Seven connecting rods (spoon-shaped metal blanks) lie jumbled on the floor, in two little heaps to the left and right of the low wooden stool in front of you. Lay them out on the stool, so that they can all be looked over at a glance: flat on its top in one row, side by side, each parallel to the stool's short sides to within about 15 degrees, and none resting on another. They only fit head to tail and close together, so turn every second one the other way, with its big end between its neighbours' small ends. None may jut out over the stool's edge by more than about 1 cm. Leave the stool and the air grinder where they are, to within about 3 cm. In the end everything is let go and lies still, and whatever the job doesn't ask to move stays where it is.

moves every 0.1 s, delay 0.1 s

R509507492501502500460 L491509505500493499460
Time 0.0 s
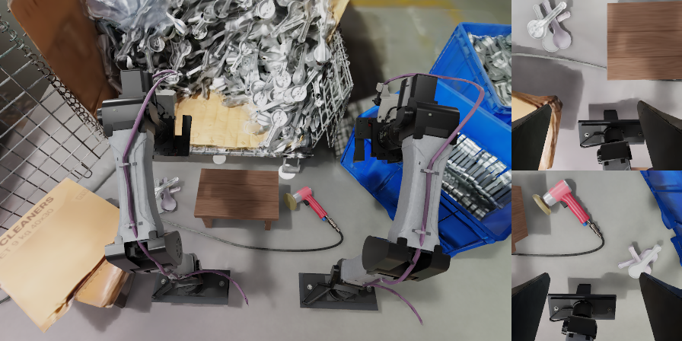C559 R576651353501589546600500499087 L444651355500589545600502498087

R518515484501503500460 L481519510500486499460
R531528469503507499461 L469531516500473498461
R538534460506508498483 L461538518499462496484
R542540453506510498490 L459541517499455495491
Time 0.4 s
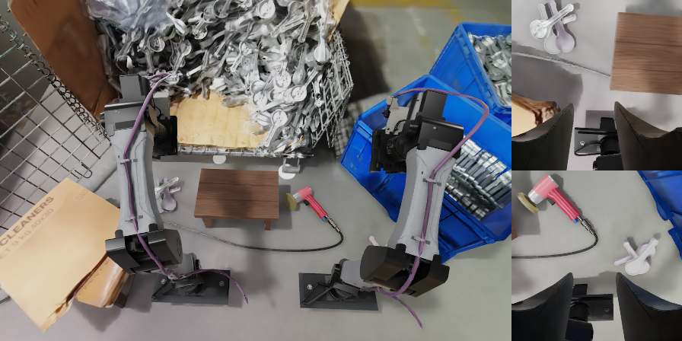C559 R586661345507589546599498488032 L437660361492589544599500517032

R542542454506510497500 L460541517499452495500
R540547457506510497500 L463539515500450495500
R539550459507510497500 L463537515501449496500
R534555463507509497500 L465538513502448496500
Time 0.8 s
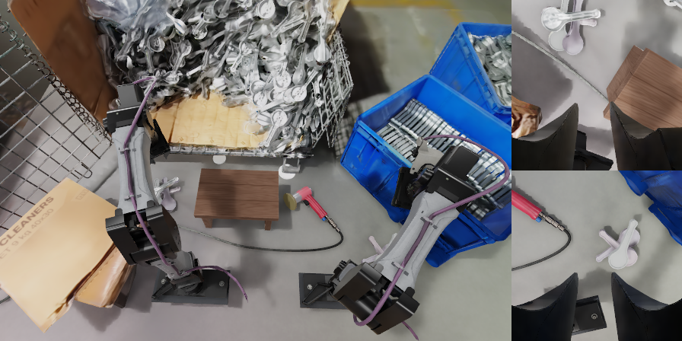C559 R603677328521585548594495467032 L426674368478591535581497559032

R530559468506509497500 L466539512503447497500
R521566476506508497500 L469541510504447497500
R515571481506509497500 L470542510505446498500
R506571487505509498500 L473544508505446499500
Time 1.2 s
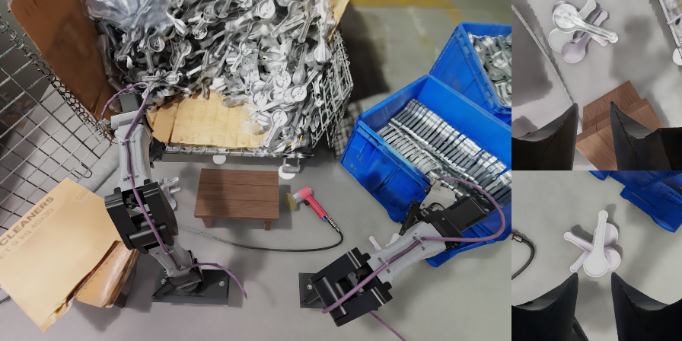C559 R615701317534580549588491453032 L418688372467592522543494590032

R500569491504509500500 L475546507505446500500
R496553495503507501500 L478550505506446501500
R494542496501506504500 L479553505506446502500
R496523497501504503500 L482557502506447503500
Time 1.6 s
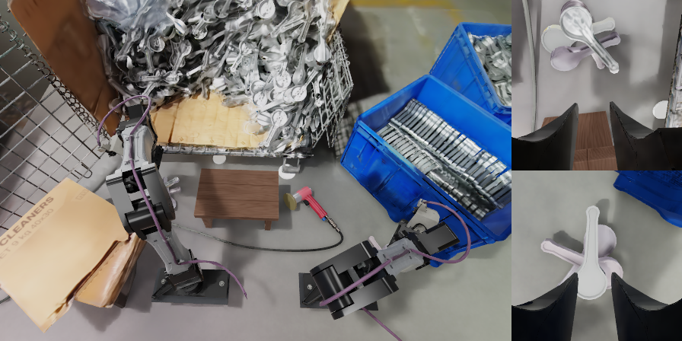C559 R615720315540578549584490447032 L413705375461592505495493600032

R497510498501503502500 L484560502507448504500
R498503499 L487551500506456504500
L490541500505465504500
L491522501504477505500
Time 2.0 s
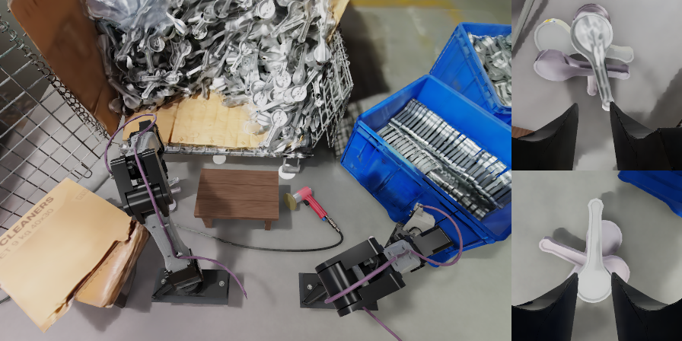C559 R615722315539578548584491446032 L411723375461592490454490588032

L493509501503486504500
L494502501502492504500
L495502501501495503500
L495502500501497503500
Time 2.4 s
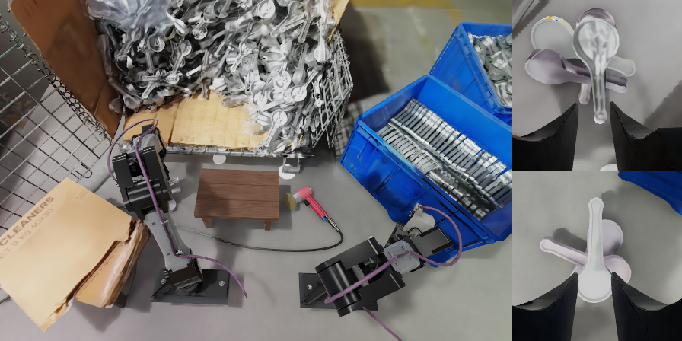C559 R614723315539578548583492445032 L410725375461591488445488583032

L495502500500498503500
L497502499
L498502499
hold
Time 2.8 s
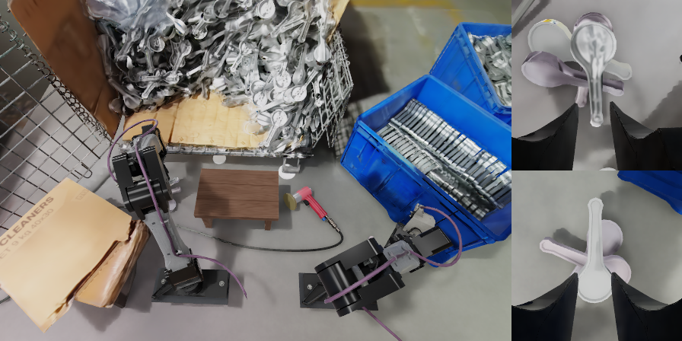C559 R615723315540578548583492445032 L409725375459590487444486582032

hold
hold
hold
L497510502501500496512
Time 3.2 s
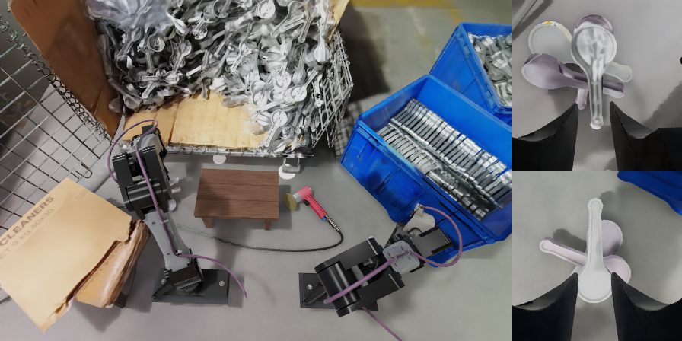C559 R615723315540578548583492445032 L408725375459590487444486582032

L494519503502500494512
L495527503502501491507
L497529501501501489500
L501527500499502490500
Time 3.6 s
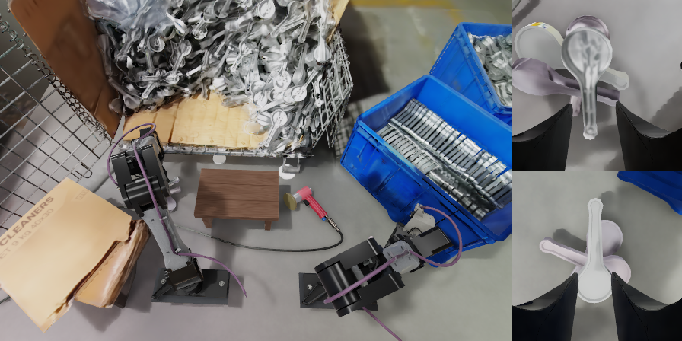C559 R615723315540578548583492445032 L406733376463592488442486580044

L503524501499503493500
L502516504501503495500
L501510504501502497500
L501505501501502497500
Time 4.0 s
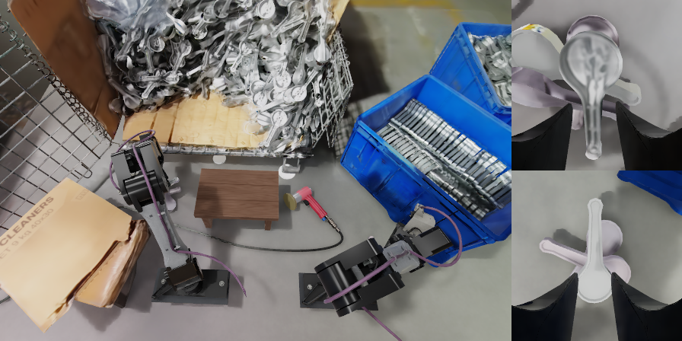C559 R615723315540578548583492445032 L406739376466593488442490581044

L501503501501501497500
L501501500501501497500
hold
hold
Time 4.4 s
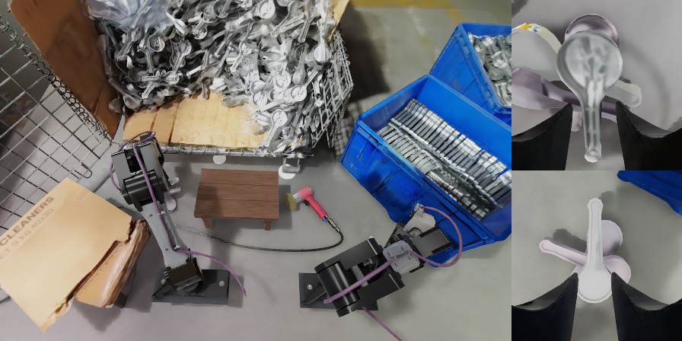C559 R615723315540578548583492445032 L406740377466593488442490581044

L501501499500501497460
L501501499500501498460
L501500500500501499477
L501500500500501499481
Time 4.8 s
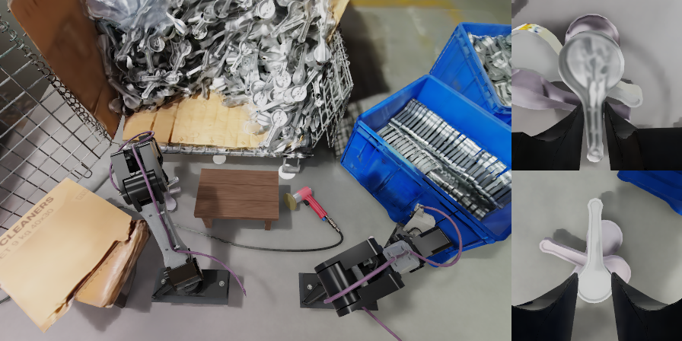C559 R615723315540578548583492445032 L406740377468594488442490581020

L501500500500501499481
L501500500500500499481
hold
hold
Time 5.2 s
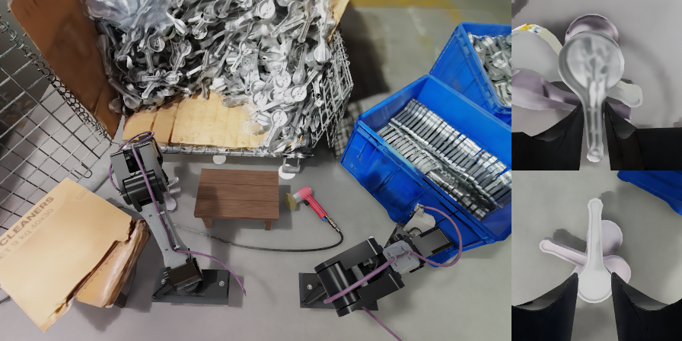C559 R615723315540578548583492445032 L406740376468594488443491582020

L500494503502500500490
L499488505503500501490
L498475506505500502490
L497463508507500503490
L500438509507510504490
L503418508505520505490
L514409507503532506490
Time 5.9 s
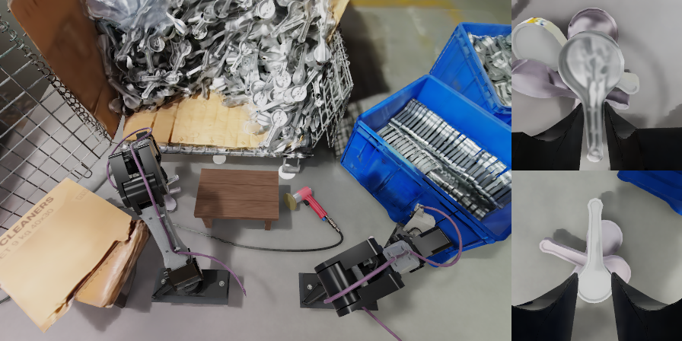C559 R615723315540578548583492445032 L408730375470595491448492585020

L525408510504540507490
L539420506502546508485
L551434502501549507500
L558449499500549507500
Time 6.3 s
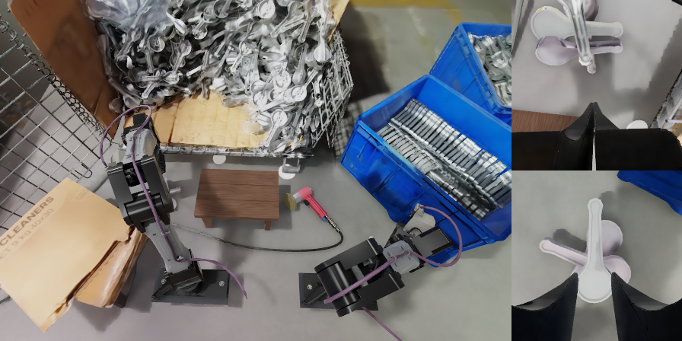C559 R615723315540578548583492445032 L419706376466594507488488599000

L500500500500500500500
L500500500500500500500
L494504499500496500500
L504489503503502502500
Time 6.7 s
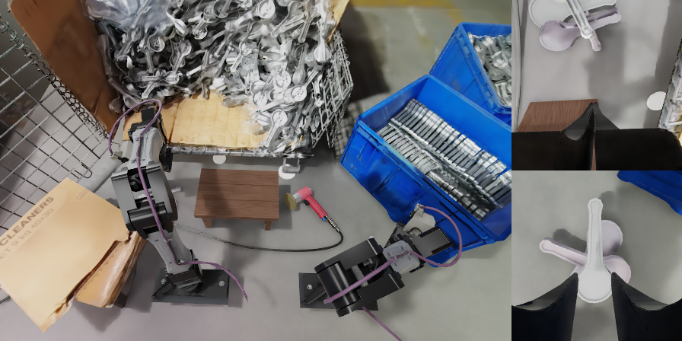C559 R615723315540578548583492445032 L423705375468594508499491600000

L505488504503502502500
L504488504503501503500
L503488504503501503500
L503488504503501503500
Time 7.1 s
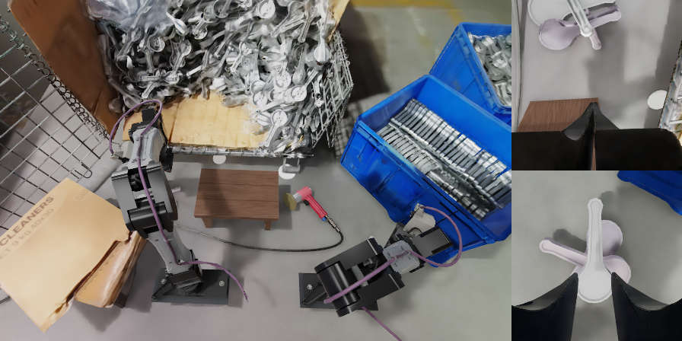C559 R615723315540578548583492445032 L424705375468594509500491600000

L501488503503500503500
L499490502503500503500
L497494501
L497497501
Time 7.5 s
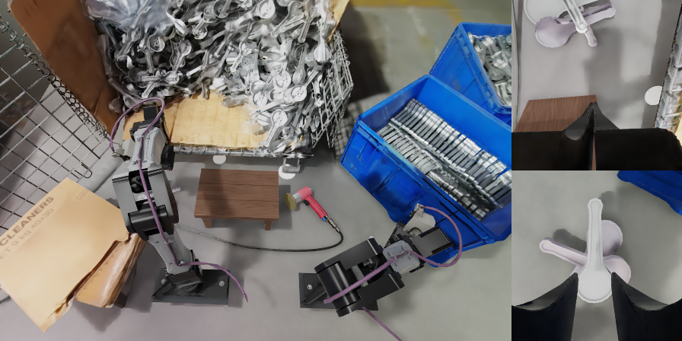C559 R615723315540578548583492445032 L425702376467594512501488599000

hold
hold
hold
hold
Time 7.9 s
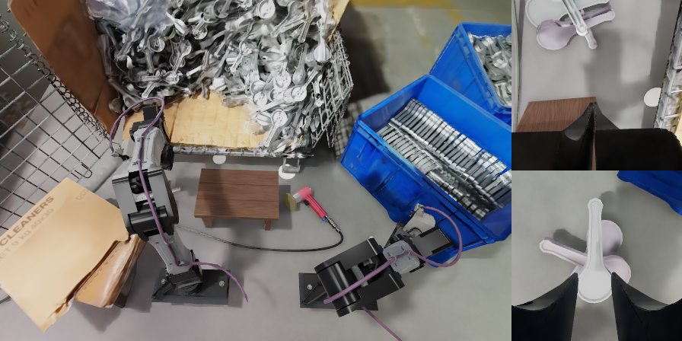C559 R615723315540578548583492445032 L424702376466593511501488599000

L488508497500495504531
L475516494499490508531
L462531485496480516522
L453545477492471522500
L446554472488465526500
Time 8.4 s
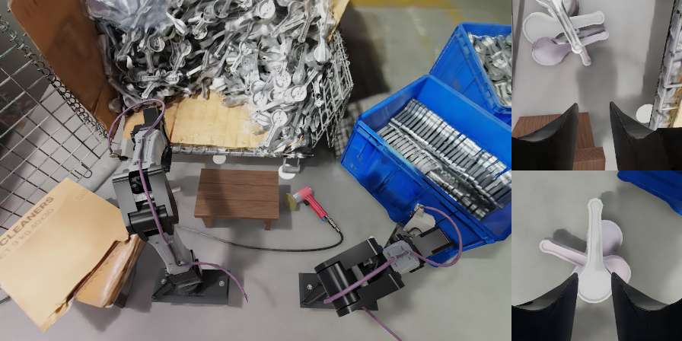C559 R615723315540578548583492445032 L416706377452587509491485598031

L443557470486463527500
L451549473489469523500
L459538480493476520500
L472518489498484514500
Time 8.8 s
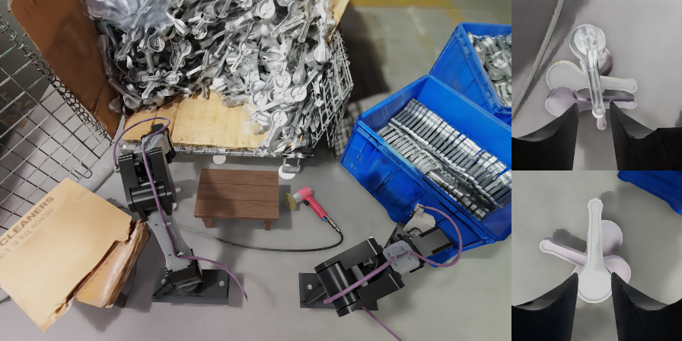C559 R615723315540578548583492445032 L403723370435573480465494594031

L482508494500490509500
L489504495500494505500
L492505495499496503500
L493507494498497501500
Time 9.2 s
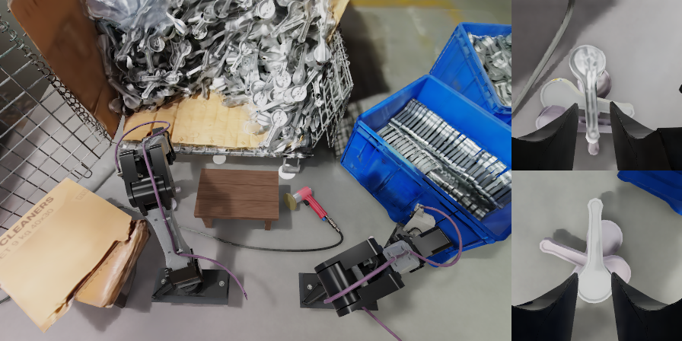C559 R615723315540578548583492445032 L400723370431569478460489591031

L494507494498497501500
L496507495
L498505497
L499503499
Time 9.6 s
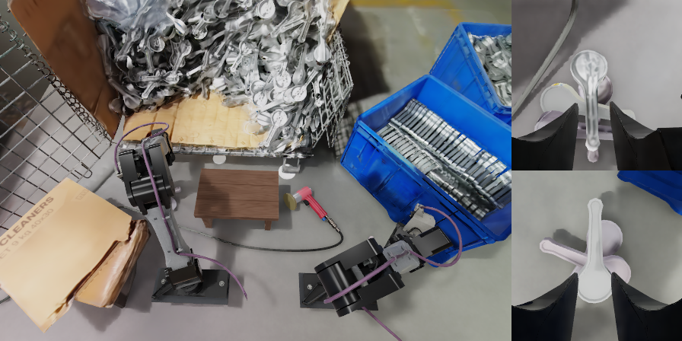C559 R615723315540578549583492445032 L399725369431568476458490590031

hold
hold
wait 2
L500513500500500494512
L500525499500500488512
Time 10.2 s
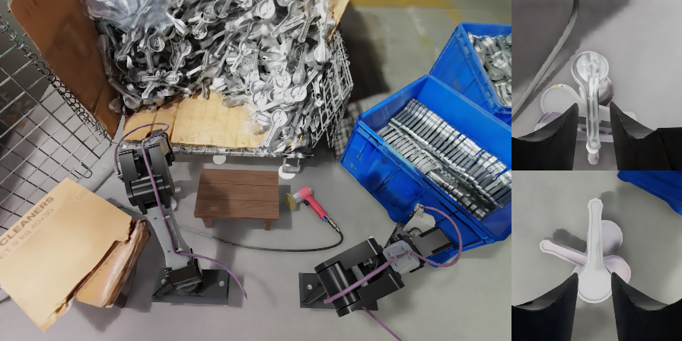C559 R615723315540578549583492445032 L398725369431568475457490590036

L502534499500501484507
L505537501501502481500
L508532503500503485500
L508528503499504489500
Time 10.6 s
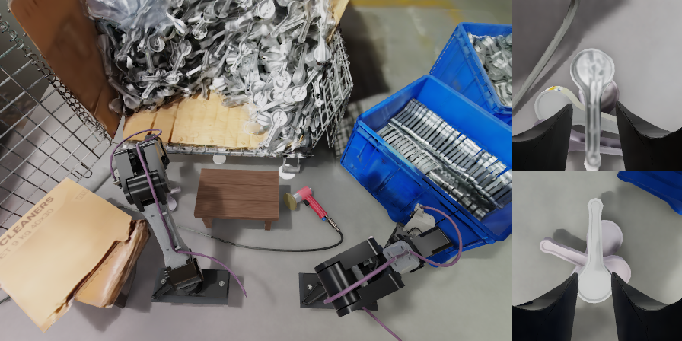C559 R615723315540578549583492445032 L396736368441576473454495589043

L508520504500504493500
L506514504500503495500
L505508502500502496500
L505506501500502497500
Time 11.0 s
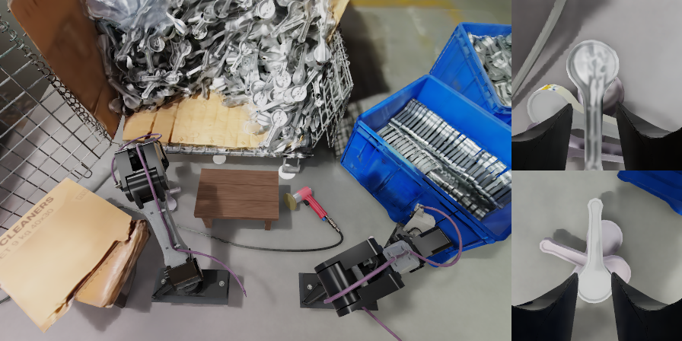C559 R615723315540578549583492445032 L397741368443578474455497589043

L504504502500502497500
L504503501500502497500
L504503501500502497500
L504503501500502497500
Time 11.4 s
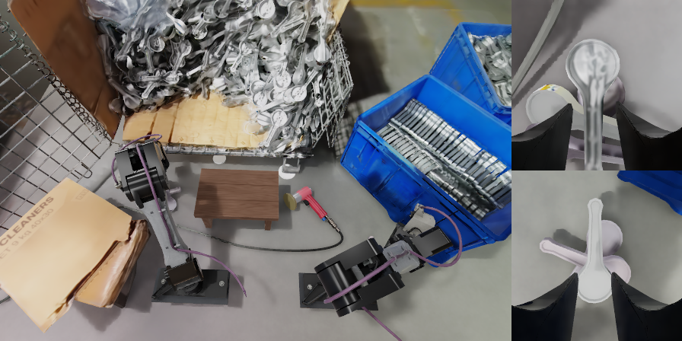C559 R615723315540578549583492445032 L397741369444578474455497589043

L504502500
L503502500
L502501499
hold
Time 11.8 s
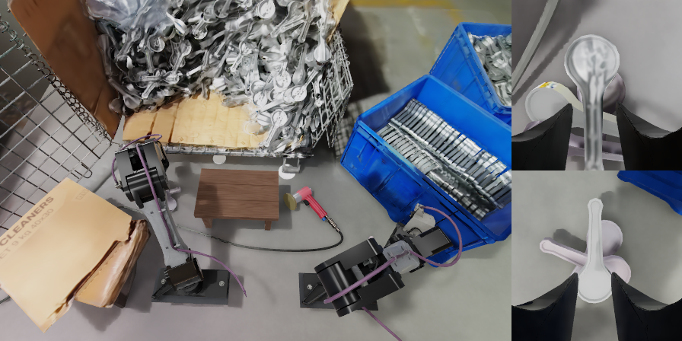C559 R615723315540578549583492445032 L398741369445580475456498590043

hold
hold
hold
hold
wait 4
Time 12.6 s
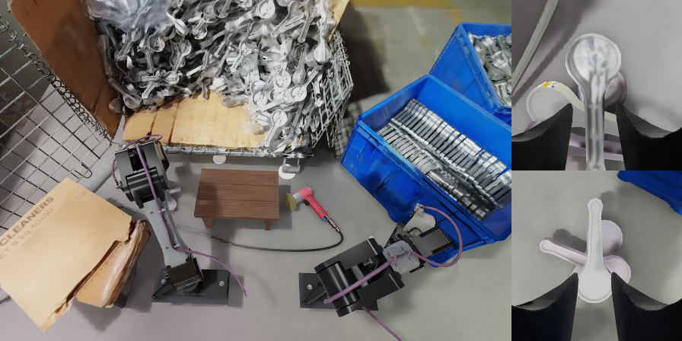C559 R615723315540578549583492445032 L398742369445580475457498590043

hold
L500499500500500501460
L500499500500500501460
L498499504502499501476
L498499505502499501481
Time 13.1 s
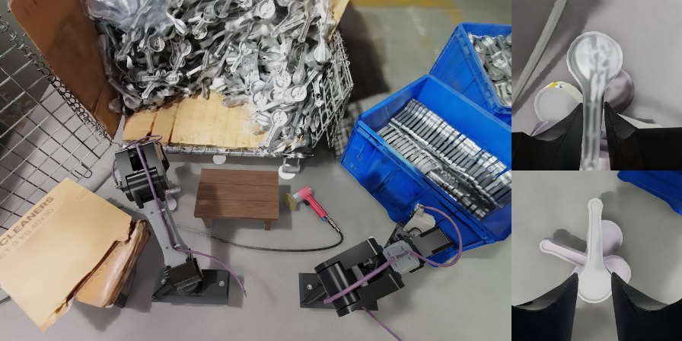C559 R615723315540578549583492445032 L399742367446580473457501590020

L498499505502499501481
L498499505502499501481
L498499505
L498499505
L497493506504499502490
L496487508505499502490
L495474509506499503490
L496462508507500503490
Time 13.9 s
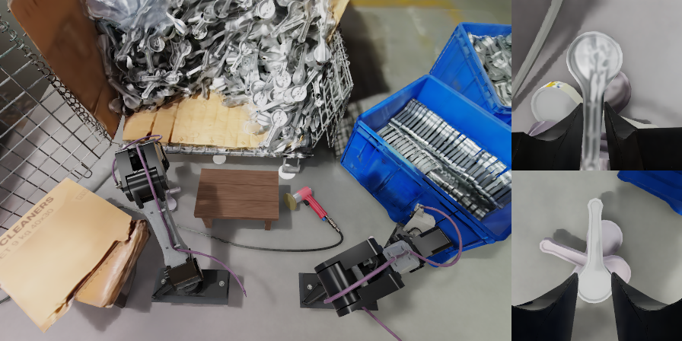C559 R615723315540578549583492445032 L398741369445579475456498590020

L499438507504512504490
L503418504500525506490
L515413497495538508490
L525420490489546510490
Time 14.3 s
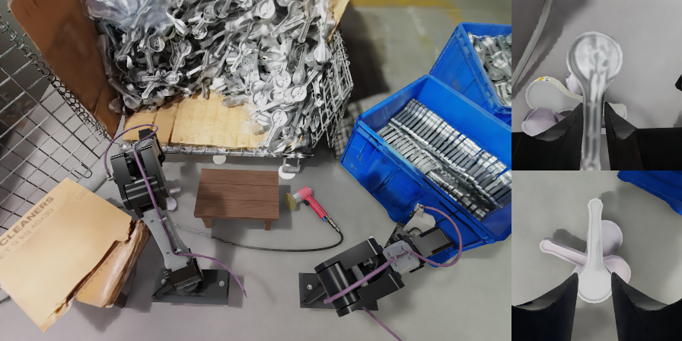C559 R615723315540578549583492445032 L397720374437578493469484594020

L538436485485550512490
L545448482484551514490
L550460480485551515490
L553468481487551516490
